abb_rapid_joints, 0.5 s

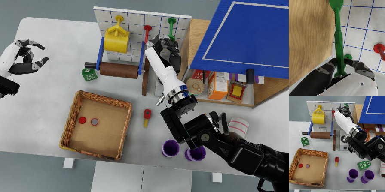R joints 57 -14 30 103 131 33 31, 514 -44 249, 93 -33 -15, 31 94 -14, 7, tips -3 153 190, -4 164 211, -19 118 166, -41 124 160, -62 131 156. L joints -19 68 -41 -90 49 24 -16, 469 336 171, 53 -77 -35, 83 42 36, 25, tips 13 120 201, 14 165 216, 27 115 170, 49 119 164, 70 124 158. Camera 176 0 757, 32 3 -95, 13 -99 1
T_ROB_R: MoveAbsJ [57.0,-13.7,30.0,102.7,131.3,33.3,30.6], vmax, fine, tool0;
T_ROB_R: g_MoveTo 7.4;
T_ROB_R: Set_thumb [-3.3,152.8,189.9];
T_ROB_R: Set_index [-3.7,163.8,211.2];
T_ROB_R: Set_middle [-19.5,118.1,166.2];
T_ROB_R: Set_ring [-41.2,123.5,160.4];
T_ROB_R: Set_little [-62.5,131.1,156.0];
T_ROB_L: MoveAbsJ [-18.5,67.7,-41.3,-89.6,49.3,23.5,-16.2], vmax, fine, tool0;
T_ROB_L: g_MoveTo 24.5;
T_ROB_L: Set_thumb [13.3,120.5,200.8];
T_ROB_L: Set_index [14.4,165.3,215.6];
T_ROB_L: Set_middle [26.9,115.3,169.8];
T_ROB_L: Set_ring [48.7,119.5,163.8];
T_ROB_L: Set_little [70.2,124.4,157.7];

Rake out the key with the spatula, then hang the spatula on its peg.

T_ROB_R: MoveAbsJ [57.1,-13.7,30.4,101.4,131.9,32.2,29.9], vmax, fine, tool0;
T_ROB_R: g_MoveTo 0.0;
T_ROB_R: Set_thumb [-3.4,152.4,190.2];
T_ROB_R: Set_index [-3.7,164.1,211.3];
T_ROB_R: Set_middle [-19.5,118.0,166.2];
T_ROB_L: g_MoveTo 29.1;
T_ROB_L: Set_thumb [13.3,120.7,200.8];
T_ROB_L: Set_index [14.4,164.6,215.6];
